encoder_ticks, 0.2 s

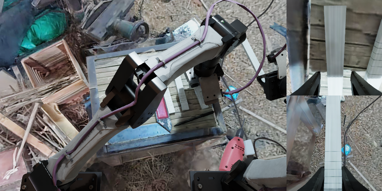R joints -38 90 40 -16 -31 -47, 300 -357 64, 60 18 -78, 27 -96 -1, 20. L joints -51 155 142 -80 3 112, 304 -168 19, -7 0 -100, -28 96 2, 38. Camera 2 -2 698, 36 1 -93, -1 -100 -1
1613,3067,2504,1871,1694,1516,20,1462,3811,3663,1142,2079,3327,38

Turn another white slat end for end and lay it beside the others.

1613,3067,2504,1871,1694,1516,0,1462,3803,3628,1178,2079,3327,38
